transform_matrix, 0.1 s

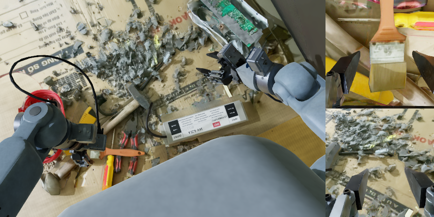R 417 -285 133, 66 38 -64, 50 -87 0, 51. L 341 95 44, -10 -18 -98, -88 48 0, 69. Camera 82 1 1189, 24 -11 -96, -43 -90 0
right matrix: 0.558 0.501 0.662 0.417 0.321 -0.866 0.384 -0.285 0.765 -0.002 -0.644 0.133; gripper: 0.051
left matrix: -0.470 -0.878 -0.097 0.341 -0.858 0.479 -0.182 0.095 0.206 -0.002 -0.978 0.044; gripper: 0.069

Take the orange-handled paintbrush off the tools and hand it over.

right matrix: 0.558 0.502 0.661 0.417 0.321 -0.865 0.386 -0.285 0.765 -0.003 -0.644 0.133; gripper: 0.050
left matrix: -0.475 -0.875 -0.098 0.340 -0.856 0.485 -0.181 0.095 0.206 -0.002 -0.979 0.040; gripper: 0.031
